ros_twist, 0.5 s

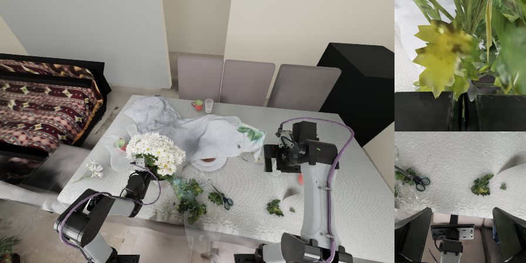R 281 -362 312, 47 -2 -88, -4 -100 0, 87. L 418 185 118, 99 -14 -5, -12 -97 22, 0. Camera -55 -34 893, 68 -1 -73, -1 -100 1

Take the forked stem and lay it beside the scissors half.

right_twist: {linear: {x: 0.000, y: 0.000, z: 0.000}, angular: {x: 0.00, y: 0.00, z: 0.00}}
right_gripper: {position: 0.087}
left_twist: {linear: {x: 0.006, y: 0.003, z: 0.038}, angular: {x: -0.06, y: -0.07, z: 0.02}}
left_gripper: {position: 0.000}
